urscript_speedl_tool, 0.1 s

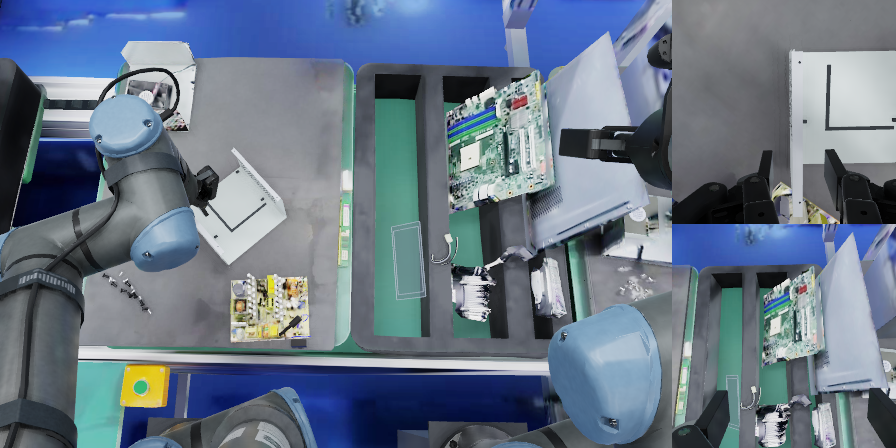R 301 548 280, 2 87 48, 100 0 -4, 88. L -237 861 305, 0 100 0, 75 0 67, 37. Camera 992, 0 95 32, 100 0 0

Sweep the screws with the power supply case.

speedl(in_tool([0.000, 0.000, 0.000, 0.00, 0.00, 0.00]), a=5) # right
rq_move(0) # right
speedl(in_tool([-0.002, -0.094, -0.184, 0.00, 0.00, 0.00]), a=5) # left
rq_move(149) # left
